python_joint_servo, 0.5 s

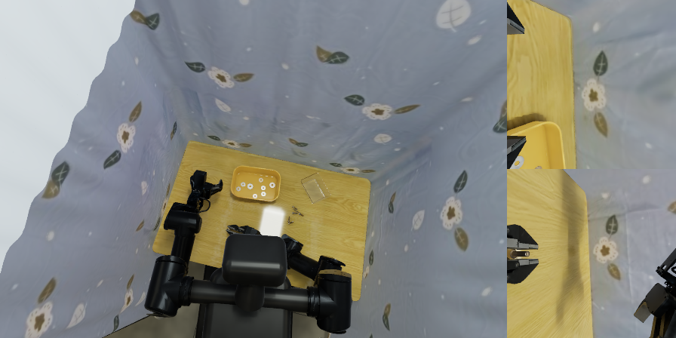R joints -10 -18 72 -58 -15 -34 12, 242 112 28, 27 94 -20, 96 -27 0, 12. L joints 13 10 -1 -123 7 54 -6, 458 219 161, 80 -15 -58, -18 -98 1, 107. Camera 64 6 1420, 34 1 -94, 8 -100 2
right.servo_j([-0.168, -0.309, 1.263, -1.007, -0.267, -0.602, 0.215])
right.gripper.move(0.012)
left.servo_j([0.223, 0.178, -0.017, -2.153, 0.119, 0.943, -0.111])
left.gripper.move(0.107)

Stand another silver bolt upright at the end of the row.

right.servo_j([-0.145, -0.456, 1.262, -1.253, -0.329, -0.448, 0.215])
right.gripper.move(0.015)
